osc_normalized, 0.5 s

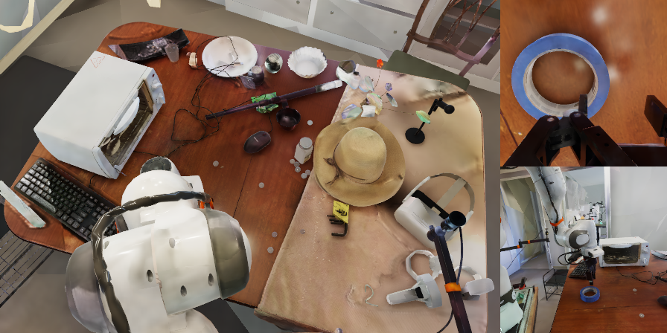R 424 116 62, 2 2 -100, 51 86 2, 56. Camera 49 -91 1114, 46 -1 -89, -1 -100 0

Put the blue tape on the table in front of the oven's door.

[0.002, -0.001, -0.101, -0.025, 0.010, -0.008, -0.32]
